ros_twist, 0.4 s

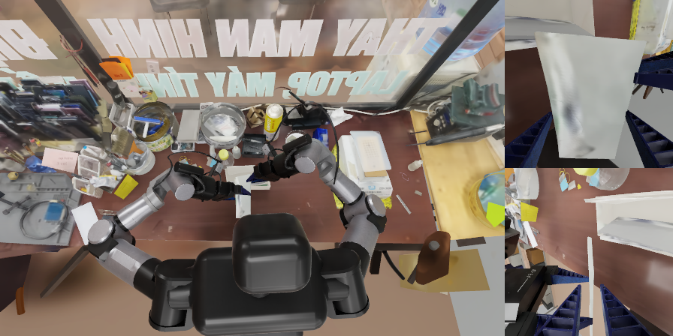R 353 0 201, 0 70 -71, 1 -71 -70, 24. L 301 41 171, 0 -71 -70, 1 -70 71, 89. Camera 58 11 1262, 31 -2 -95, -6 -100 0

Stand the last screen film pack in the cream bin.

right_twist: {linear: {x: 0.001, y: 0.002, z: 0.001}, angular: {x: 0.00, y: -0.01, z: 0.00}}
right_gripper: {position: 0.000}
left_twist: {linear: {x: 0.000, y: 0.000, z: 0.000}, angular: {x: 0.00, y: 0.00, z: 0.00}}
left_gripper: {position: 0.048}
